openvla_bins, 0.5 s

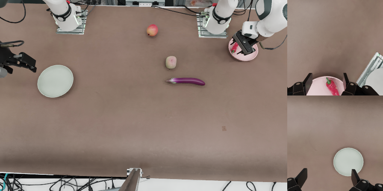R -456 -93 656, 3 32 95, -100 4 2, 89. L 545 -280 1018, -12 15 98, -52 -85 7, 64. Camera 1034, 0 -32 -95

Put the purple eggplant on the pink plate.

128 128 128 128 128 128 254 82 159 123 116 141 161 184
